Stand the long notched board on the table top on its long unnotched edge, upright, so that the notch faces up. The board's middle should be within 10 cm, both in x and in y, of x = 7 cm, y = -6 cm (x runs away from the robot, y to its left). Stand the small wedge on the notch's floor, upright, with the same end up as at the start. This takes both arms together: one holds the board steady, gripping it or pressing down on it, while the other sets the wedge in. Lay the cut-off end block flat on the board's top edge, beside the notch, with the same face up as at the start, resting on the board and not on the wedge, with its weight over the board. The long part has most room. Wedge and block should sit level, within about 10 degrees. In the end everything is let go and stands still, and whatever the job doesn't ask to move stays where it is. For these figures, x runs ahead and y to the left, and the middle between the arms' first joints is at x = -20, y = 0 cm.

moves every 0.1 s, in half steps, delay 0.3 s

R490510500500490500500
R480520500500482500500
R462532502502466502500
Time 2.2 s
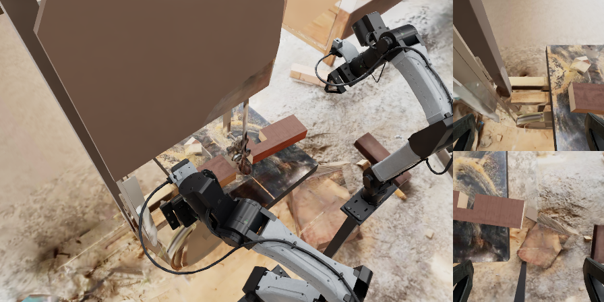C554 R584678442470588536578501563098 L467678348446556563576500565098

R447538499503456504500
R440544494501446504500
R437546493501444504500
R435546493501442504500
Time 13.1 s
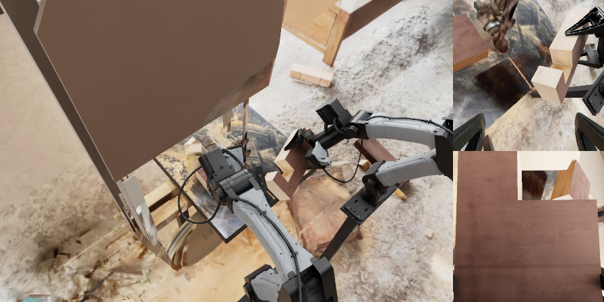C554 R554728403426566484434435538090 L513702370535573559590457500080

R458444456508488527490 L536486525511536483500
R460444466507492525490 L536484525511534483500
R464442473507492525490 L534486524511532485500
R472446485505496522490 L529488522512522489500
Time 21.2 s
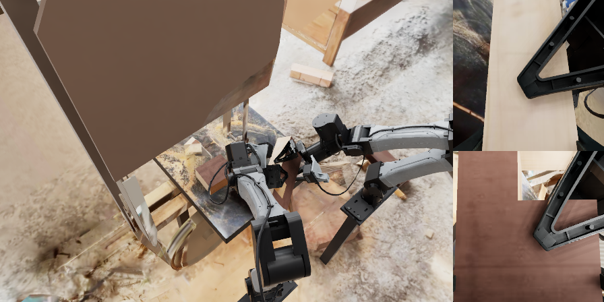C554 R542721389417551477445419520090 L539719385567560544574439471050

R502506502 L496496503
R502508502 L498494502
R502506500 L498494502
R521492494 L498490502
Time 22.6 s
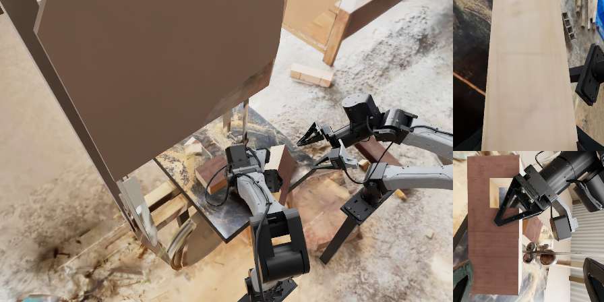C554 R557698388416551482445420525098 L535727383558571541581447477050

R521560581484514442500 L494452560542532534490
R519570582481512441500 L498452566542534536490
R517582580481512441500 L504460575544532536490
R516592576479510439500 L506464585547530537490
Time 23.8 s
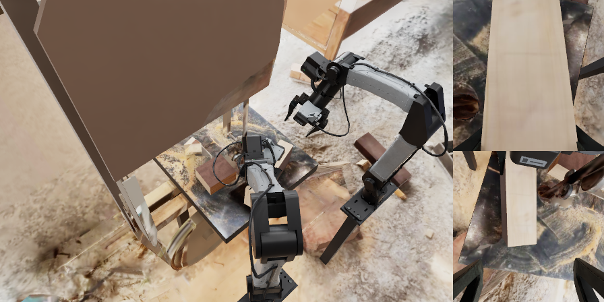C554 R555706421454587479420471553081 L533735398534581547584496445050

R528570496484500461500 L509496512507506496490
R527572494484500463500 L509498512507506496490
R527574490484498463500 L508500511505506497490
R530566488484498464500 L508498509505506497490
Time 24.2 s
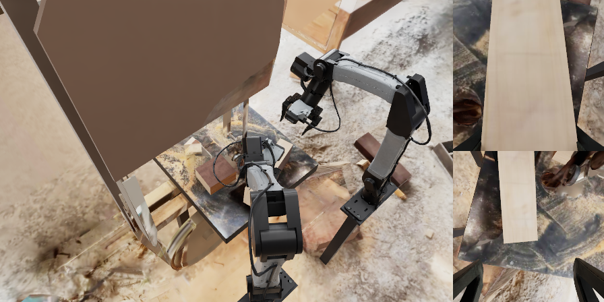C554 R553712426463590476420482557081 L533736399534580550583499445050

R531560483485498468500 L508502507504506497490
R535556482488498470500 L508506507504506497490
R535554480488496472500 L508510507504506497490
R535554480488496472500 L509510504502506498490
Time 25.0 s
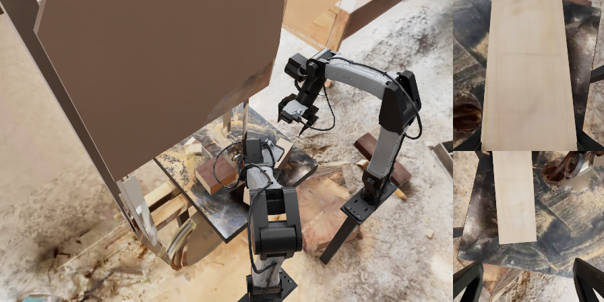C554 R552715428468591474420488559081 L533738400534578552583500445050

R529546484491496477500 L507510503
R525534484492498483500 L507510503
R518522488494498489500 L507510503
R516520487494498491500 L506510501
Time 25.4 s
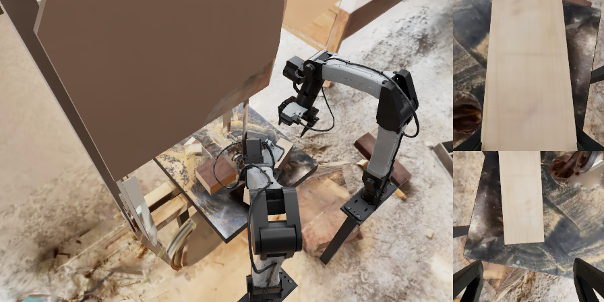C554 R553718427474592472419495558081 L533738401534578552583500445050

R514518489494498493500 L507510503
R514518487494498493500 L507510503
R512518487494498493500 L507510503
R512518487494498493500 L507510503
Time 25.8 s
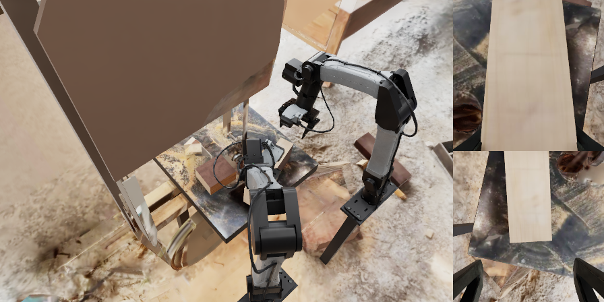C554 R554719427476593471419497558081 L533738401534578552583500445050

R514518487494498493500 L506510501
R514518487495498495500 L506510501
R512518487495498495500 L507510503
R512516489495498495500 L507510503
R510514490495498495500 L507510503
R510514490495498495500 L507510503
R510514490495498495500 L507510503
R510514490495498495500 L506510501
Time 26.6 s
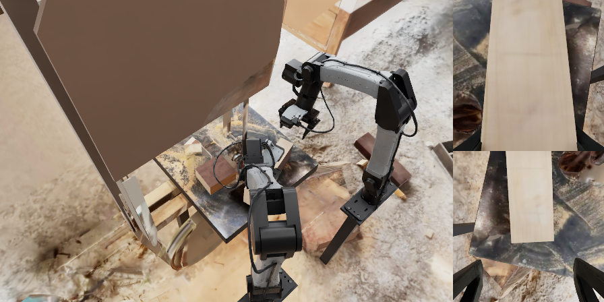C554 R555719426477593471418498558081 L533738401534578552583500445050

R510514490495498495500 L507510503
R510514490495498495500 L507510503
R507510492 L507510503
R504506497 L506510501
L507510503
L507510503
L507510503
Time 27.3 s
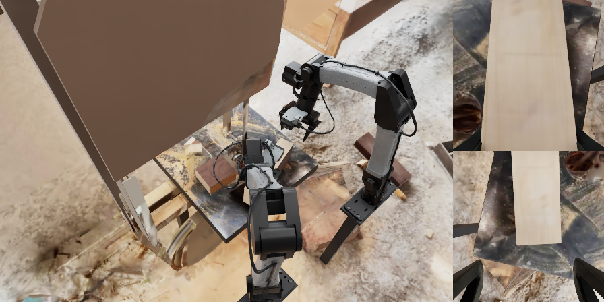C554 R556721425479593469418501558081 L533738401534578552583500445050

L506510501500506498531
L506510501500506498531
L506510501500506498525
L506508499
L506508499
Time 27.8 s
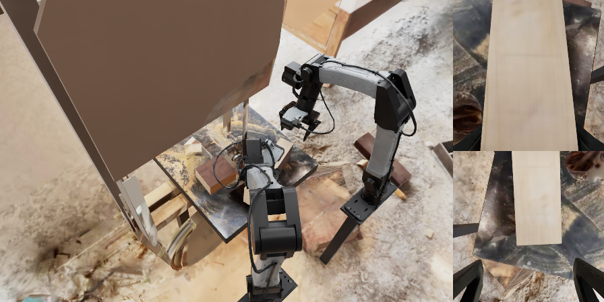C554 R556721425479593469418501558081 L533738401534578552583500444067

L506508499
L503494504498502500500
L500478510498500500500
L489458496
L475434489
R483496489502498500500 L461416482517496503509
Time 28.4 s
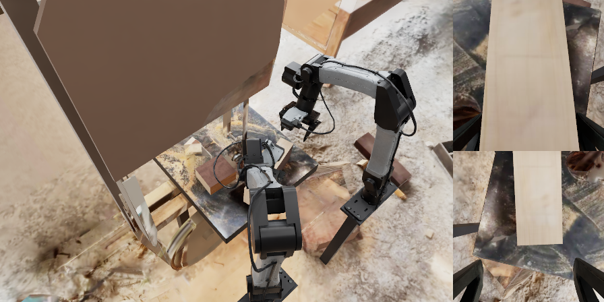C554 R556721425479593469418501557081 L533738400535578551583499444080

R467490478506496499500 L449402482527494502509
R456488475506496501500 L450414478525494501505
R462502485 L443440471520492500500
R469516496501506504500 L434454477520488498500
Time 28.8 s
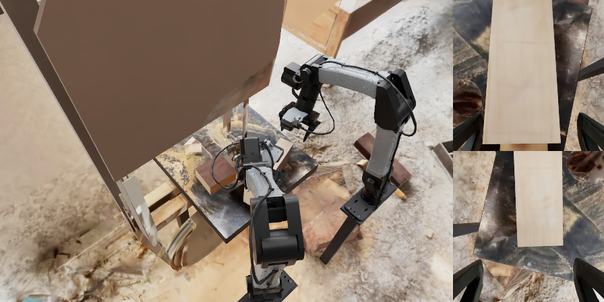C554 R555721424481593469417502556081 L530731396534579552584500446086

R475528497498506502500 L426456479522486497500
R484526493496506501500 L450462488518492498500
R487524495496506503500 L447474503514490497500
R489524498499506504500 L436486516511484496500
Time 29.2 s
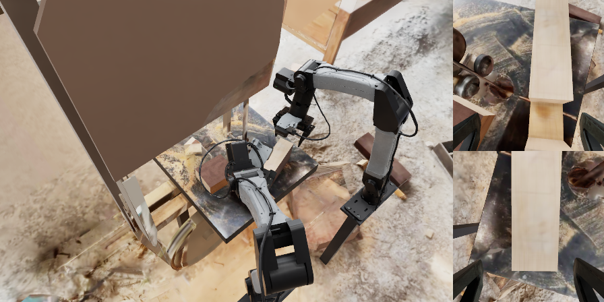C554 R551723420482593469415501553081 L520721393529572563588506454089

R489528498496504503500 L417492522509478496500
R491520498 L436498518503482495500
R490520500 L438500527499482494500
R490522500499504506500 L431492541501480494500
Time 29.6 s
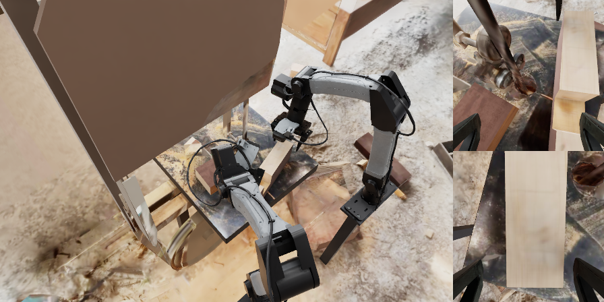C554 R550728420483593469416502554081 L509717393523566571592509462089

R490526500499504506500 L413488553501474494500
R491518498 L427484542501478496500
R489506498 L428486546498476498500
R490500500 L421488553496474499500
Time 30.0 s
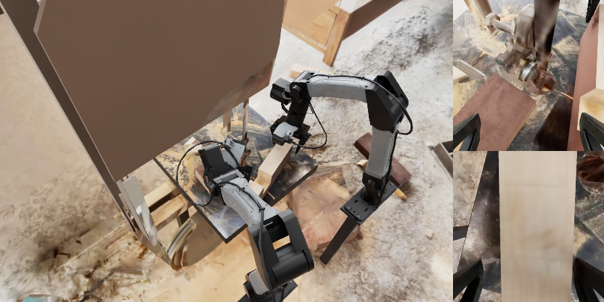C554 R550732420483593468416503554081 L502720396519567571595506469089

R488498501499504504500 L408492560491468498500
R488498501499504504500 L425494542493472497500
R488498501499504504500 L425494542491472498500
R488496501499504504500 L420492548487472499500
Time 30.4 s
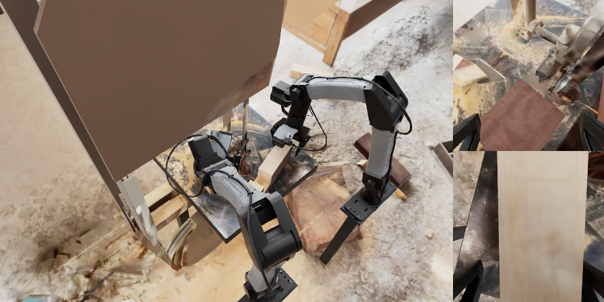C554 R550735419483593468416503554081 L493720403513569572598503479089

R488496501499504504500 L408494560486468501500
R490496500 L424494545490472502500
R490496500 L431498539490474502500
R490496500 L438500536490476502500
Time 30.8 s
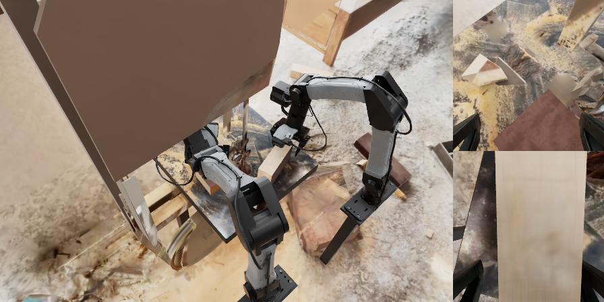C554 R550735419483593468416503554081 L483722411507573568600500490089

R490496500 L439502539492478502500
R490496500 L446504534492480502500
R492496500 L458500525494486501500
R494496499 L467502519498490502500
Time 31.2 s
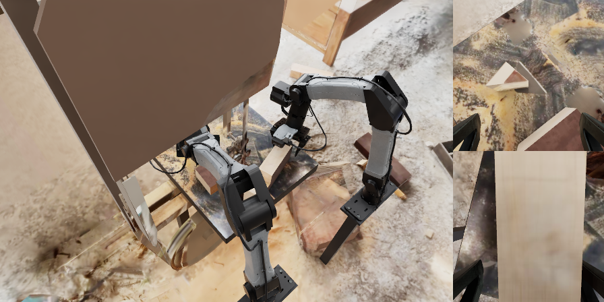C554 R550735419483593468416503554081 L474723418499578563600499502089

R494498501 L475506516500492502500
R496498501 L479510515500494502500
R496498501 L479510519
R496498501 L481508518
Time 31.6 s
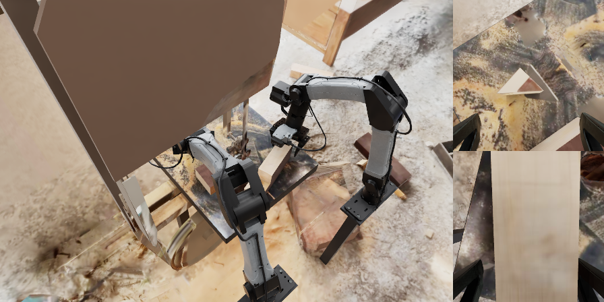C554 R549735419482593468416503555081 L470725421496580560600499508089

R496498501 L481508518
R498498502 L479504519
R498498502 L481500514
R498498502 L482496512
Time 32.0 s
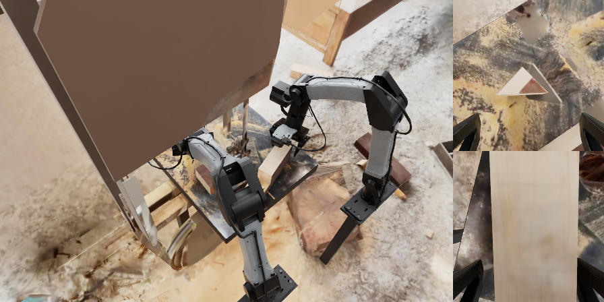C554 R549735419481593468417502555081 L469728422495580559600499509089

L482492512
R498498502 L482490512
R498498502 L482490512
L482492512
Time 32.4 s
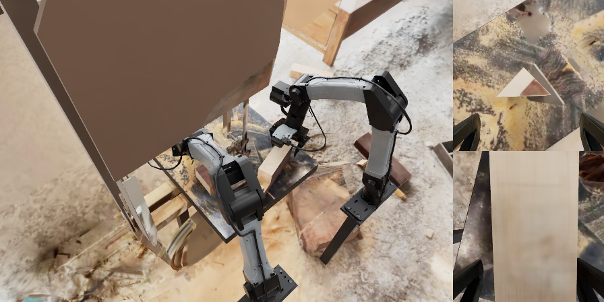C554 R549735419481593468417502555081 L469729423495581559600499509089

L482492512
L482492512
L484492512
L482492512
L486492509
L488492509
L489494506
L489494506
L489494506
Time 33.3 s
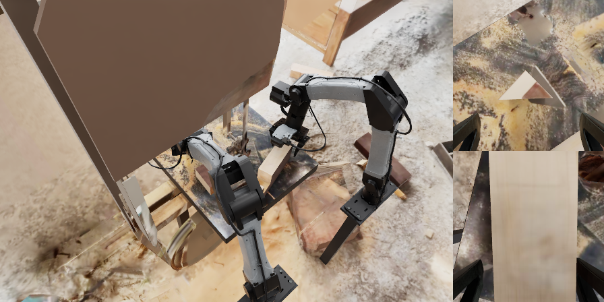C554 R549735419481593468417502555081 L468729423495580559600500510089

L489494506
L489494506
L489494506
L491496504
L495500503
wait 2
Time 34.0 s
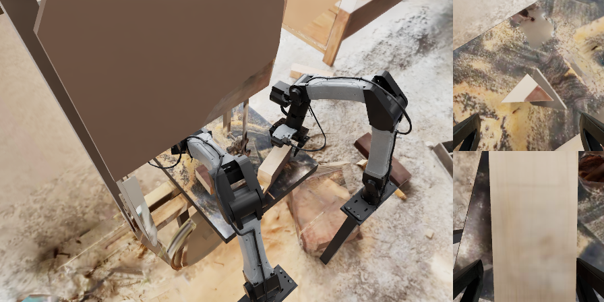C554 R549735419481593468417502555081 L468728424494580560599500510089

hold
hold
hold
hold
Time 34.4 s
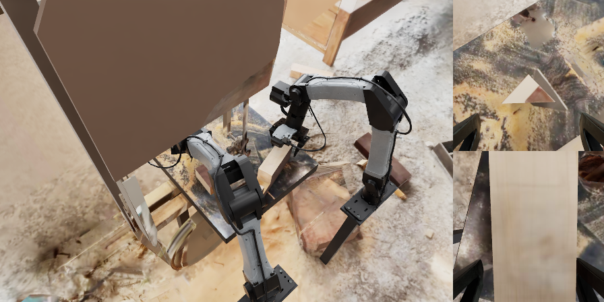C554 R549735419481593468417502555081 L467729425494580560599500510089

hold
L499514504500498500500
L498532511500496500500
L497548513
L500560508495498497500
L505562505493498497500
L508558507495500497500
R498498500500500500460 L511542502
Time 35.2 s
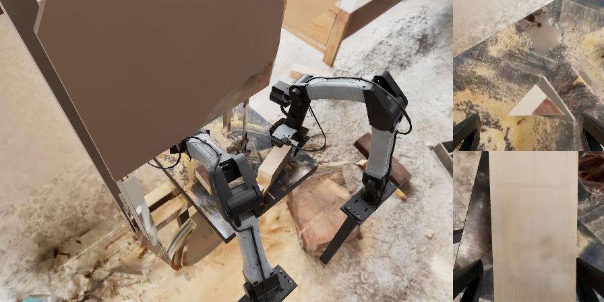C554 R549735419481593468417502555081 L465730427492578562599501512089

R498498500500500500460 L513530495495502497500
R500498500500500500479 L515518493
R502500498500500500489 L515516493
R502500498500500500489 L515516493
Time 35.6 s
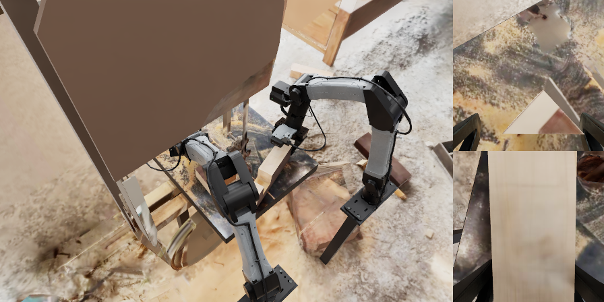C554 R549735420481593468417502555054 L464738429491579561599501513089

R504500497498500498489 L515516493
R504500497 L515516493495502497460
L515516493495502497460
L515516493495502497460
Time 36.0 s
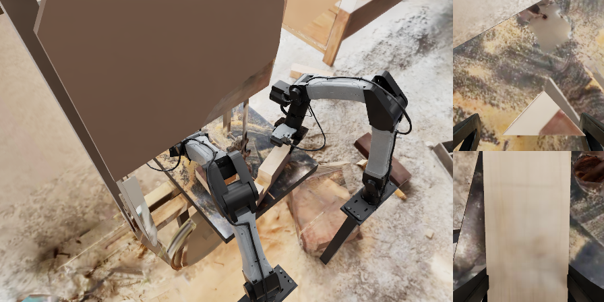C554 R549735420480593468417501555050 L464738429491579561599501513089

L514516491495502497460
L514516491496502499460
L514516491496502499460
L518492488497502496490
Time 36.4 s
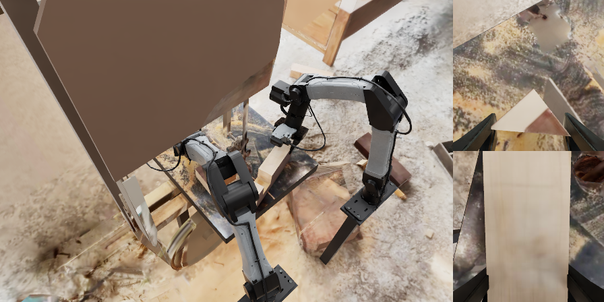C554 R549735420480593468417501555050 L464738430491578561599501513060

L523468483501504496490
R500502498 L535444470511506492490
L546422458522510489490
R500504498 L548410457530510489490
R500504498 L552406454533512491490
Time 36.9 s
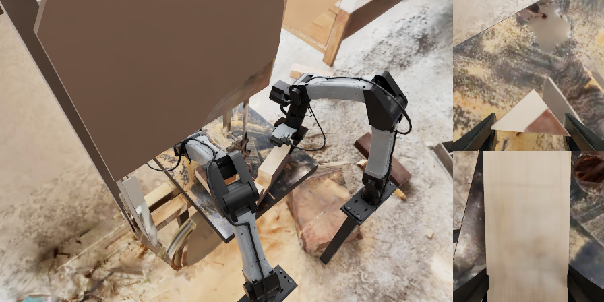C554 R548735420480593468416501555050 L464738429491579561599501513060

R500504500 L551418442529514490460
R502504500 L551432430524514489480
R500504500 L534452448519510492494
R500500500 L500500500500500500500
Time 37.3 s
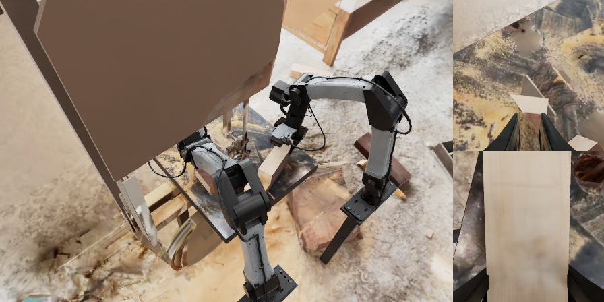C554 R548735420480593468416501555050 L472727423498571571600496508013

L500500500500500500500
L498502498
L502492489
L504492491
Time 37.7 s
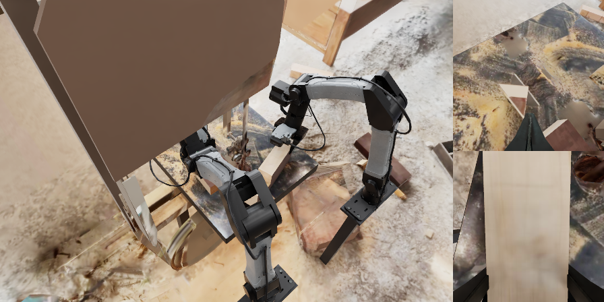C554 R548735420481593468416501555050 L476721418502565576600493504000

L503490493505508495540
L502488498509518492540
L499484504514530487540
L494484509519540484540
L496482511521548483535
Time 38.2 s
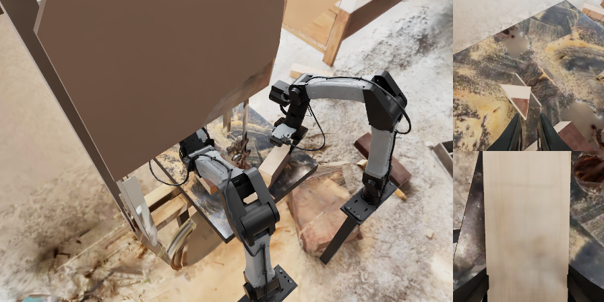C554 R548735420481593468416502555050 L476723419503566575600492504028

L504480511523554485515
L507474513527558492500
L507472513532560495500
L506472511531560502500
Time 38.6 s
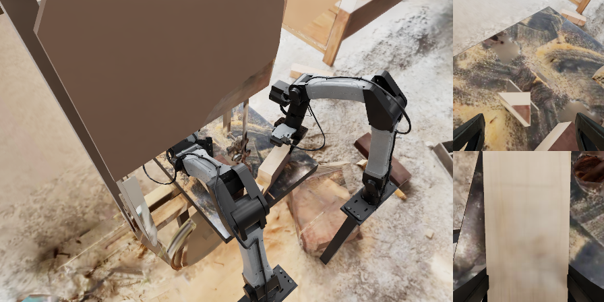C554 R548735420481593468416502555050 L474723421520561577598483488082

L504474511532560508500
L502474512530560516500
L498476511530558524500
L492480512525554533500
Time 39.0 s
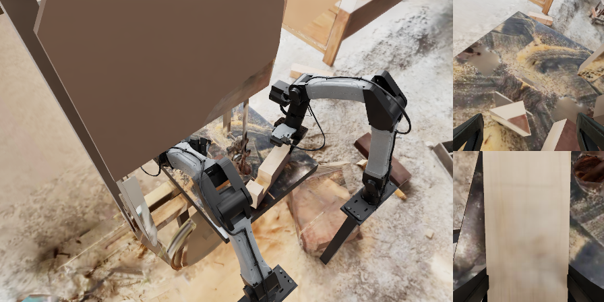C554 R548735420481593468416502555050 L474723424541555573591478466083

L488486511522550538500
L490502510516544539500
L489518508509538541500
L493528504506526529500
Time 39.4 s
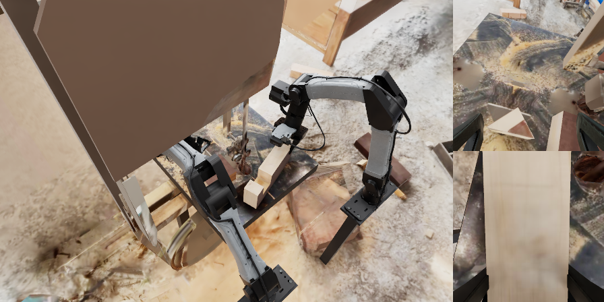C554 R548735420481593468416502555050 L475721426558556559578483439083

L501530504506518519500
L506524501506510509500
L508520498505508503500
L513520493
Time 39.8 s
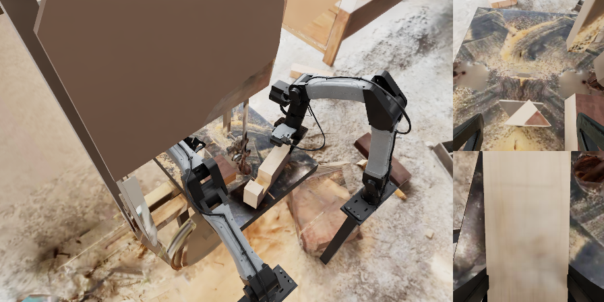C554 R548735420481593468416502555050 L473723426557564552569497428083

L513510495502506500500
L513510495
L514502497
L514496497504504499500
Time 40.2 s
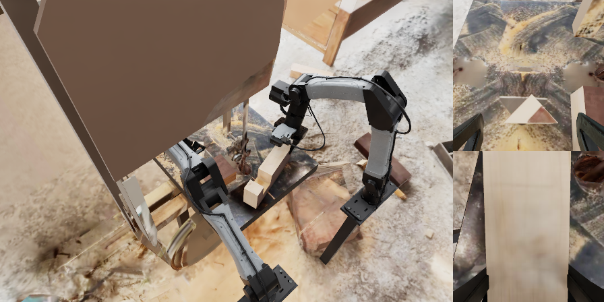C554 R548735420481593468416502555050 L472728427556566551568499427083

L514492497504504499500
L515490495504504497500
L514482497506504499500
L514482497506504499500
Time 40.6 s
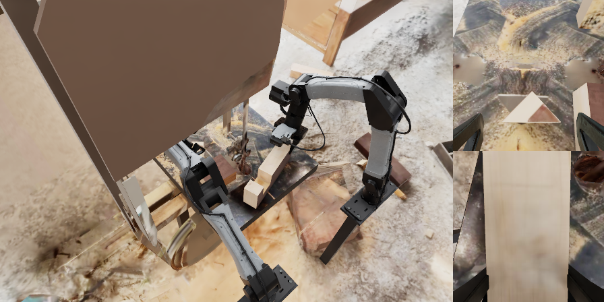C554 R548735420481593468416502555050 L472730427556566550568499426083

L514478497506504499500
L514476497506504499500
L512474498506504499500
L512474498506504499500
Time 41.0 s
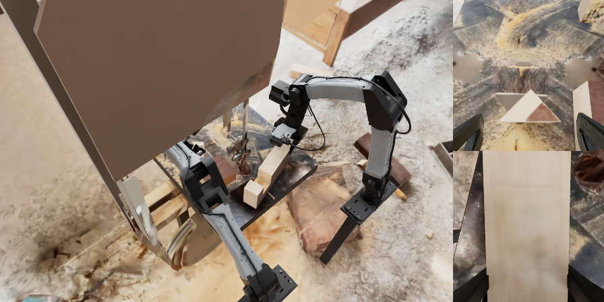C554 R548735420481593468416502555050 L472732426556566550568498426083

L512474498506504499500
L512474499506504499500
L512474499506504501500
L510474500506504501500
L512474499506504499500
L512474499506504499500
L510474500506504501500
L510474500506504501500
L510474500506504501500
L512474499508504500500
L510474500508504500500
L512476498506504499500
L512474499506504499500
L512474499506504499500
L511472502508504500500
L513486503508504500500
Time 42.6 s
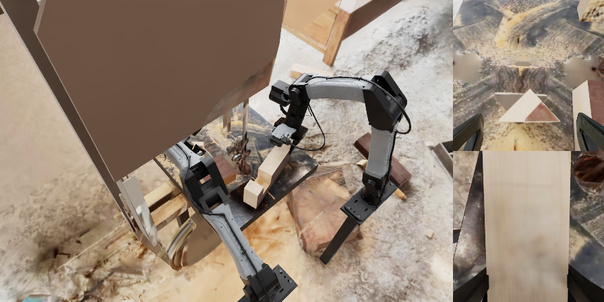C554 R548735420481593468416502555050 L473732426556566550568498426083

L515498505506504501500
L517498503506504499500
L516498501504504497500
L512498499
L512502499
L512502498
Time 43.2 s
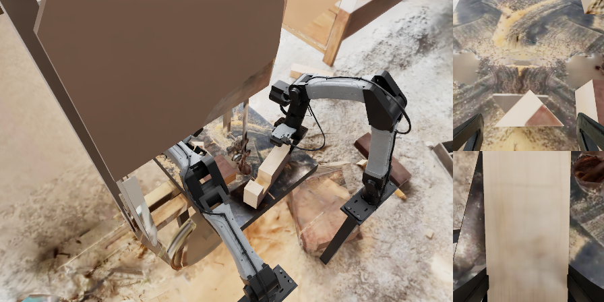C554 R548735420481593468416502555050 L473734427556566550567498426083

L514504497
L512502499
L512504498
L512506498
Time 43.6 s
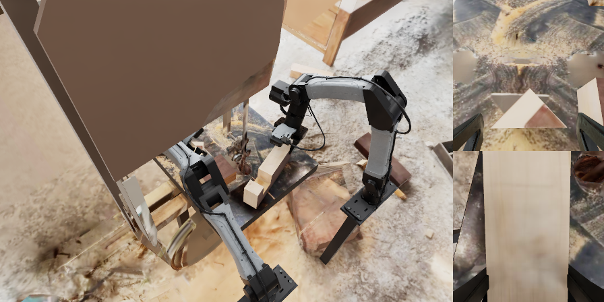C554 R548735420481593468416502555050 L473737427556566550567499426083

L512502498
L512496498
L512494498
L512494498
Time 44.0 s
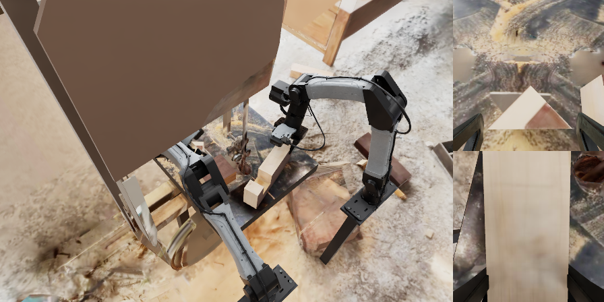C554 R548735420481593468416502555050 L473739427556566550567499426083

L512492498
L512492498
L512492498
L512492498
L512492498
L512492498
L510488500
L507484503506502501500
L505482503506502501500
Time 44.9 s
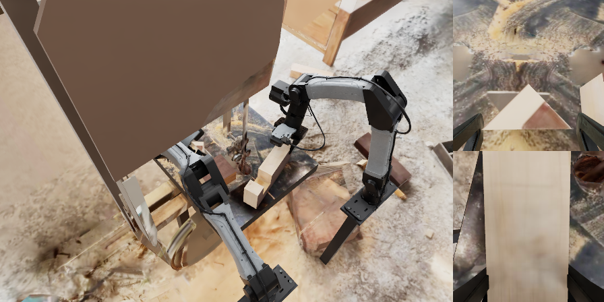C554 R548735420481593468416502555050 L474740427557566549567498426083

L504480501
L504476501506502501500
L504478501506502501500
L504478501
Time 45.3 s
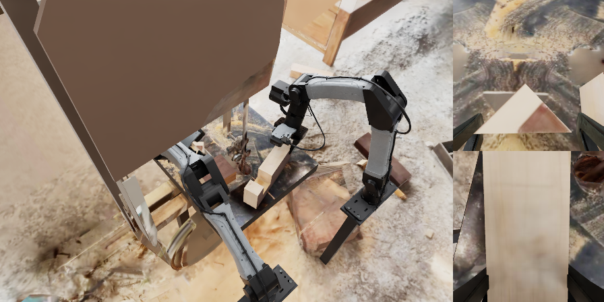C554 R548735420481593468416502555050 L475741427557566549567498425083

L502476502506502501500
L502474502506502501500
L502474502506502501500
L502474502506500501500
L503474504506500501500
L502474502506500501500
L502474502
L502474502
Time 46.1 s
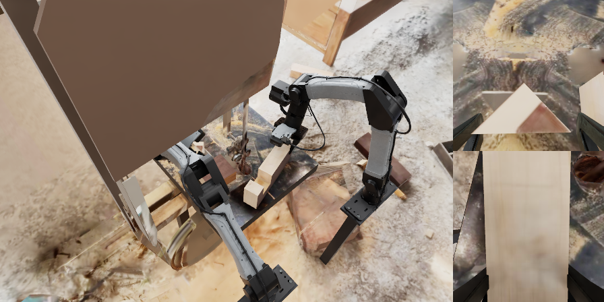C554 R548735420481593468416502555050 L475741427557566549566498425083

L502474502
L503474504
L499476506
L496474511
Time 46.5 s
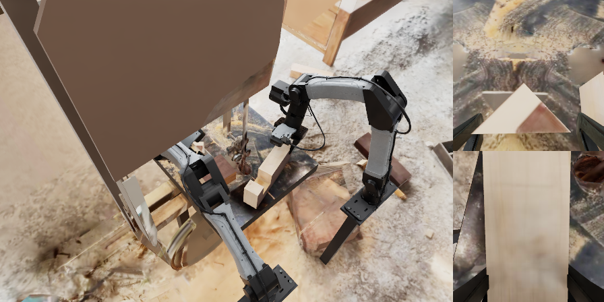C554 R548735420481593468416502555050 L475741427557566549566498425083

L496474511506500499493
L496476511506500499493
L499488504
L501492504
L499492504
L499494504
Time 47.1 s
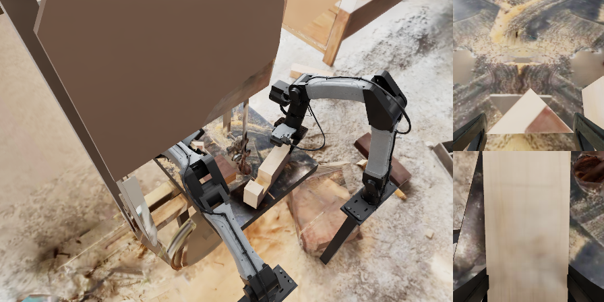C554 R548735420481593468416502555050 L474739428556565550566500425077

L499494504502500498460
L501494504502500498460
L500496502502500498460
L500496502502500498460
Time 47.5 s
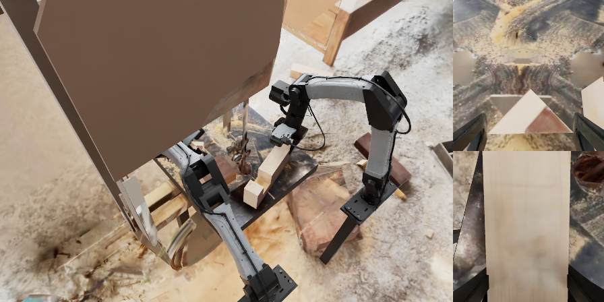C554 R548735420481593468416502555050 L474738428556565550566500425068

L500496502502500498460
L500496502
L500496502
L500496502
